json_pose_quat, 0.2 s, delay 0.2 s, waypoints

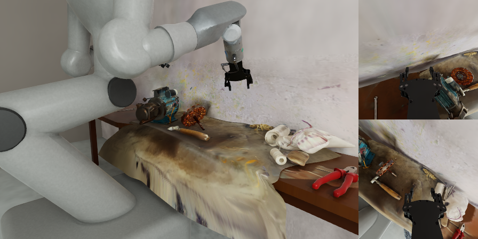R 394 -246 218, 62 30 -73, 56 -81 14, 59. L 472 340 297, 80 -21 -56, -25 -97 0, 69. Camera -341 -796 283, 62 76 -21, 78 -63 0
{"right": {"position": [0.394, -0.246, 0.218], "rotation": [0.047, -0.879, -0.302, -0.367], "gripper": 0.059}, "left": {"position": [0.472, 0.340, 0.297], "rotation": [0.060, 0.875, -0.113, 0.466], "gripper": 0.069}}

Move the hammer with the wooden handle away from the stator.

{"right": {"position": [0.370, -0.210, 0.190], "rotation": [0.036, -0.865, -0.373, -0.333], "gripper": 0.058}}
